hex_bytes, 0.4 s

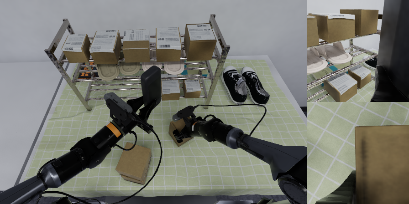R 118 675 325, -24 88 40, 86 0 50, 93. L -25 413 298, 68 0 73, 73 -1 -68, 24. Camera 749, -3 82 58, 100 3 0

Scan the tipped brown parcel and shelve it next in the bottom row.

8447FB83B80B4A28060FD800800800800800800FFF
